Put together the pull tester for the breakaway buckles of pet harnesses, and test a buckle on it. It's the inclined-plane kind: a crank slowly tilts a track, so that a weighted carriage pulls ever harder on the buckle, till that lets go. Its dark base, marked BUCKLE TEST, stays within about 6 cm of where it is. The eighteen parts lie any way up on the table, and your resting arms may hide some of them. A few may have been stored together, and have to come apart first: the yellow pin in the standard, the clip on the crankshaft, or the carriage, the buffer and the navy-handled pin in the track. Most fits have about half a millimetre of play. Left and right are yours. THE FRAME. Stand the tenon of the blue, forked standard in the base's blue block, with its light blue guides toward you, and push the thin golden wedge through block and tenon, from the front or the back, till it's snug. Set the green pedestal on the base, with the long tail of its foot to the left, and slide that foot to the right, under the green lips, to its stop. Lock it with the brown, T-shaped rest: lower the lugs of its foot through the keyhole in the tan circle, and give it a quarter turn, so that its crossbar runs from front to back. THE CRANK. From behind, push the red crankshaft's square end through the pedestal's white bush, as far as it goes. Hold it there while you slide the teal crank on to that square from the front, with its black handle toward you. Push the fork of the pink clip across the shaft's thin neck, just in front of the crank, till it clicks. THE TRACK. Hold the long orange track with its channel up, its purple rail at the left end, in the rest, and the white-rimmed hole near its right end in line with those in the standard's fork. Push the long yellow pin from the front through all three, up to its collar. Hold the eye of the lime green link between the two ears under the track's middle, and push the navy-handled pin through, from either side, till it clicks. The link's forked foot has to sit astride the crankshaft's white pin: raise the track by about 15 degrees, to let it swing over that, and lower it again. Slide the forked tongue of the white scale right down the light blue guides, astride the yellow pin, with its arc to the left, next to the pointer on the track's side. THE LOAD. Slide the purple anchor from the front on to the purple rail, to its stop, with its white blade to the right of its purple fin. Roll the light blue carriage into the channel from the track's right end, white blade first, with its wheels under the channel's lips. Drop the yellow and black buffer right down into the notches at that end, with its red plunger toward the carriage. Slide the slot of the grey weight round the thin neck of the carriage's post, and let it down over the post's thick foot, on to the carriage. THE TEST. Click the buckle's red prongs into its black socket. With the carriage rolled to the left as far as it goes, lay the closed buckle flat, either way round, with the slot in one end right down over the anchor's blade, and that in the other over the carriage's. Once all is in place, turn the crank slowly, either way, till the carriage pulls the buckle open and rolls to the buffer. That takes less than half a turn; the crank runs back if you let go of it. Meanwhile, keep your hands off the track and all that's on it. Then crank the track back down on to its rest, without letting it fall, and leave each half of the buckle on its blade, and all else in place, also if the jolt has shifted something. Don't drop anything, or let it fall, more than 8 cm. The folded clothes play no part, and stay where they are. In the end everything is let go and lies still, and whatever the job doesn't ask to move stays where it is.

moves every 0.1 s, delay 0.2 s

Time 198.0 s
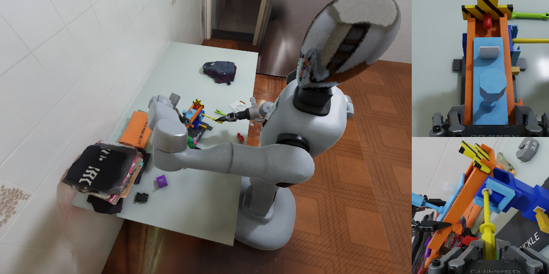C556 R517720428404529497525587543016e676680416 L473716422524587543588499453060e480608311

R496501502
R496501502e495506495
R496500502e495507494
R496500503
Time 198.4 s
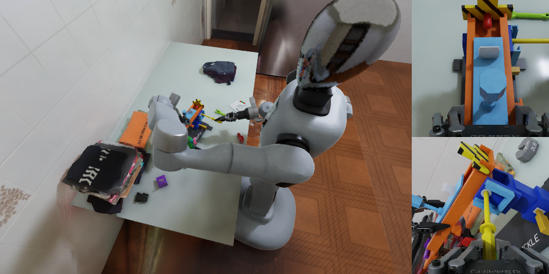C556 R516720429404529497525587543016e675681416 L473716422524587543588499453060e480608311

R496500503
R496500503
R496499503
R497499503
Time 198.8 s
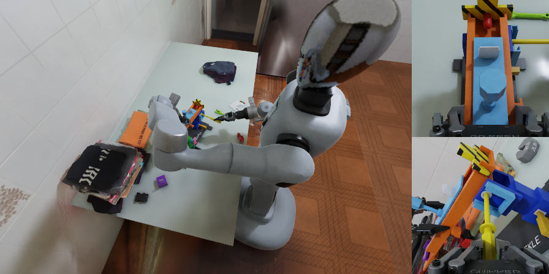C556 R514720429404529497525587543016e674683415 L473716422524587543588499453060e480608311

R495500503
R493500505
R495500504
R495500503
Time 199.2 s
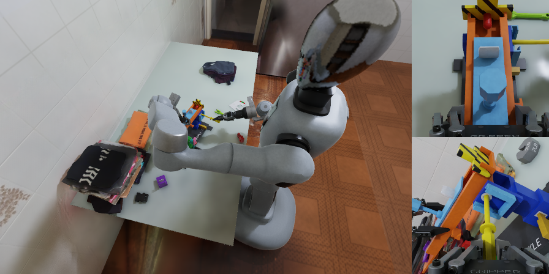C556 R513720430404529497525587542016e672685416 L473716422524587543588499453060e480608311

R494500504
R495500503
R495500503
R494500504
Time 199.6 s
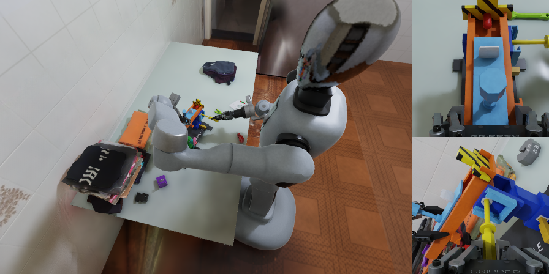C556 R511720431404529497525587542016e671687416 L473716422524587543588499453060e480608311

R495500503
R495500503
R494500504
R495500503
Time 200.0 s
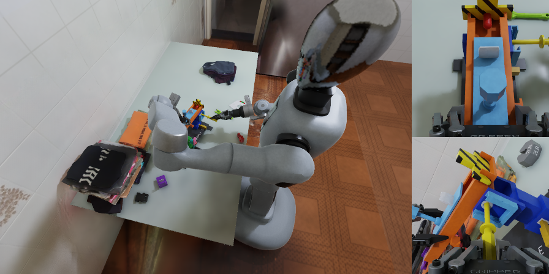C556 R509720432404529497525587542016e669689417 L473716422524587543588499452060e480608311

R495500503e494506498
R494500504e493507499
R496500504
R496500503
